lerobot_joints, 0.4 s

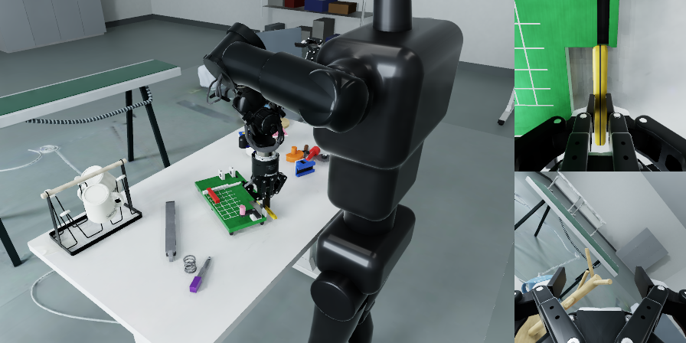R joints 14 -54 63 66 26 27 1, 510 -477 315, 99 16 -2, 12 -69 72, 87. L joints -97 -9 41 -81 9 -20 32, 266 44 39, 0 0 -100, -44 -90 0, 14. Camera -257 801 704, 50 -69 -52, -81 -59 0
{"right_j1.pos": 14.4, "right_j2.pos": -54.4, "right_j3.pos": 63.3, "right_j4.pos": 66.4, "right_j5.pos": 26.5, "right_j6.pos": 26.8, "right_j7.pos": 0.5, "right_grip.pos": 100, "left_j1.pos": -97.0, "left_j2.pos": -8.5, "left_j3.pos": 41.2, "left_j4.pos": -80.9, "left_j5.pos": 9.0, "left_j6.pos": -19.9, "left_j7.pos": 31.6, "left_grip.pos": 16}

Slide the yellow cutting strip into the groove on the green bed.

{"right_j1.pos": 14.4, "right_j2.pos": -54.4, "right_j3.pos": 63.3, "right_j4.pos": 66.4, "right_j5.pos": 26.5, "right_j6.pos": 26.8, "right_j7.pos": 0.5, "right_grip.pos": 100, "left_j1.pos": -96.8, "left_j2.pos": -9.2, "left_j3.pos": 41.0, "left_j4.pos": -77.9, "left_j5.pos": 8.8, "left_j6.pos": -21.8, "left_j7.pos": 31.5, "left_grip.pos": 12}
